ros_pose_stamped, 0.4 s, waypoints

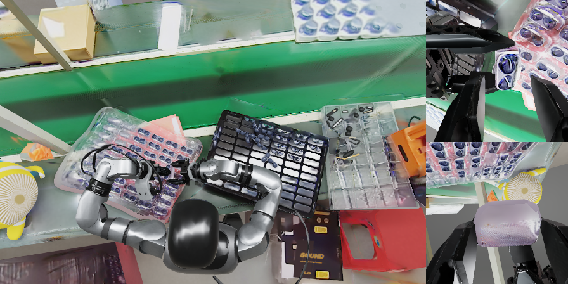R 219 126 199, 0 89 -46, -98 10 19, 53. L 214 146 229, 10 -46 -88, 0 89 -46, 40. Camera 42 -28 1139, 30 1 -95, 3 -100 0
right_pose: {position: {x: 0.2192, y: 0.1258, z: 0.1986}, orientation: {x: -0.536, y: 0.665, z: 0.403, w: 0.327}}
right_gripper: {position: 0.0526}
left_pose: {position: {x: 0.2143, y: 0.1463, z: 0.2290}, orientation: {x: -0.013, y: 0.970, z: -0.237, w: 0.047}}
left_gripper: {position: 0.0402}

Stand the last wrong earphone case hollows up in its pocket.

right_pose: {position: {x: 0.2190, y: 0.1259, z: 0.1986}, orientation: {x: -0.536, y: 0.665, z: 0.403, w: 0.328}}
right_gripper: {position: 0.0418}
left_pose: {position: {x: 0.2168, y: 0.1366, z: 0.2114}, orientation: {x: -0.010, y: 0.969, z: -0.240, w: 0.058}}
left_gripper: {position: 0.0096}
